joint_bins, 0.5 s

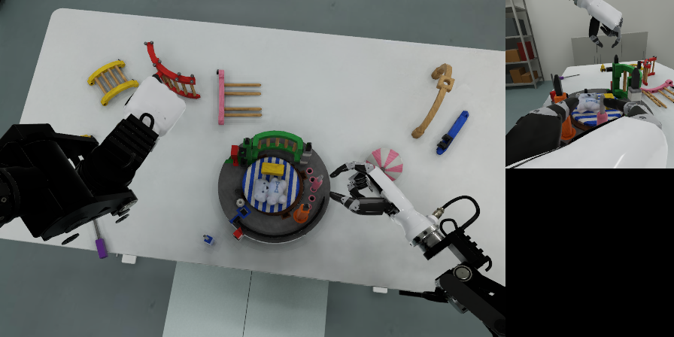R joints 27 -50 23 97 -45 -8 20, 368 -123 95, 5 100 4, 100 -4 -8, 29, tips -25 135 201, -32 179 214, -39 127 163, -60 130 156, -82 134 150. L joints -124 18 63 -103 50 12 27, 445 198 121, -1 14 -99, 93 -36 -6, 31, tips 28 113 189, 30 180 200, 37 127 148, 58 132 142, 80 136 135. Camera 184 -1 773, 29 4 -96, 9 -100 -1

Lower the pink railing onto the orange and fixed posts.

111 111 142 114 154 153 139 95 128 128 128 128 128 128 128 128 128 128 128 128 128 128 128 128 128 128 128 128 128 128 99 128 128 128 128 128 128 128 128 128 128 128 128 128 128 128
